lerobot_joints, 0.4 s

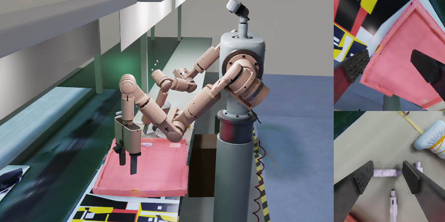R joints -47 94 36 -83 5 114 93, 457 -188 25, 33 -32 -89, -70 -71 0, 55. L joints -128 -107 86 -104 26 138 -29, 431 415 120, 3 2 -100, 66 -75 1, 82. Camera 85 1766 860, 13 -93 -34, -99 -14 0
{"right_j1.pos": -46.7, "right_j2.pos": 94.2, "right_j3.pos": 36.1, "right_j4.pos": -82.6, "right_j5.pos": 4.5, "right_j6.pos": 114.4, "right_j7.pos": 92.7, "right_grip.pos": 67, "left_j1.pos": -128.3, "left_j2.pos": -107.1, "left_j3.pos": 86.1, "left_j4.pos": -103.9, "left_j5.pos": 26.2, "left_j6.pos": 138.3, "left_j7.pos": -28.5, "left_grip.pos": 100}

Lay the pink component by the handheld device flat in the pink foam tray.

{"right_j1.pos": -46.7, "right_j2.pos": 94.2, "right_j3.pos": 36.1, "right_j4.pos": -82.3, "right_j5.pos": 4.4, "right_j6.pos": 114.4, "right_j7.pos": 93.0, "right_grip.pos": 87, "left_j1.pos": -128.5, "left_j2.pos": -106.8, "left_j3.pos": 85.8, "left_j4.pos": -103.8, "left_j5.pos": 26.0, "left_j6.pos": 138.3, "left_j7.pos": -28.4, "left_grip.pos": 100}
